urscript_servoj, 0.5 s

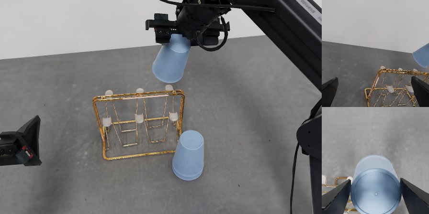R joints 31 116 139 -77 10 30, 436 -84 297, 56 13 -82, 0 -99 -16, 60. L joints -6 27 38 -20 12 -16, 248 234 296, 93 -31 -19, -25 -92 30, 90. Camera -42 35 623, 66 -11 -74, -16 -99 0
servoj([0.5467, 2.0254, 2.4326, -1.3419, 0.1817, 0.5218]) # right
rq_move(85) # right
servoj([-0.1106, 0.4697, 0.6571, -0.3429, 0.2075, -0.2818]) # left
rq_move(0) # left

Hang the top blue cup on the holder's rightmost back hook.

servoj([0.5354, 2.1333, 2.3893, -1.3426, 0.1661, 0.5207]) # right
rq_move(127) # right
